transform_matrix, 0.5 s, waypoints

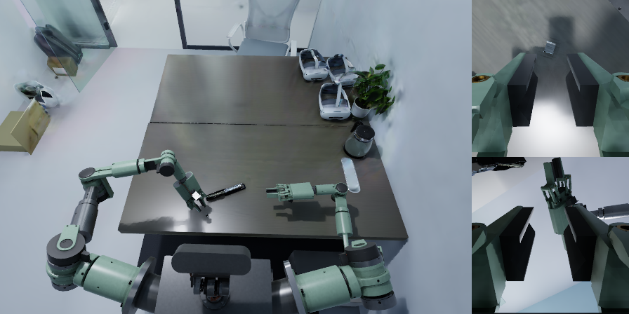R 429 -193 139, -6 99 -10, -87 -1 49, 21. L 378 132 68, -25 -34 -91, -75 66 -4, 21. Camera -124 -50 1249, 56 2 -83, 4 -100 1
right matrix: -0.490 -0.870 -0.062 0.429 -0.116 -0.006 0.993 -0.193 -0.864 0.494 -0.098 0.139; gripper: 0.021
left matrix: -0.609 -0.753 -0.248 0.378 -0.675 0.657 -0.336 0.132 0.416 -0.038 -0.909 0.068; gripper: 0.021

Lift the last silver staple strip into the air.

right matrix: -0.489 -0.870 -0.063 0.429 -0.116 -0.006 0.993 -0.193 -0.865 0.493 -0.098 0.139; gripper: 0.022
left matrix: -0.819 -0.569 -0.072 0.368 -0.566 0.822 -0.061 0.113 0.094 -0.009 -0.996 0.035; gripper: 0.022
